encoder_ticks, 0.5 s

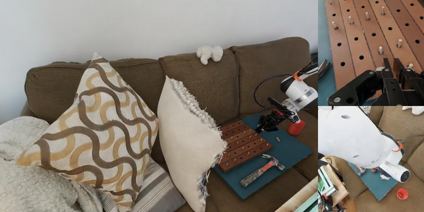R joints -54 70 19 -95 27 131 40, 477 -167 112, 10 74 -66, 96 -24 -11, 13. Camera 1 733 880, 70 -37 -60, -43 -90 5
1435,2850,2260,968,2358,3535,2499,13

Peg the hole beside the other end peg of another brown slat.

1455,2700,2228,770,2469,3714,2697,13
